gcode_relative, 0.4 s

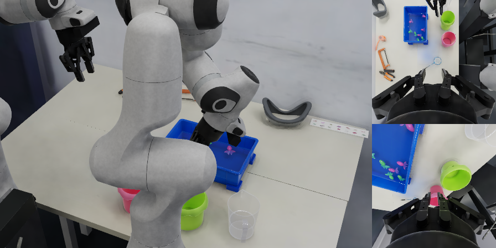R 358 -170 173, -23 44 -87, -89 -46 0, 21. L 387 185 367, 1 -25 -97, -100 -2 0, 46. Camera -643 -614 1130, 73 33 -60, 41 -91 0

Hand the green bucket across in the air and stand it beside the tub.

T1 G91 G1 X-27.0 Y-4.2 Z-62.6 A-0.3 B0.3 C1.9 S45.6
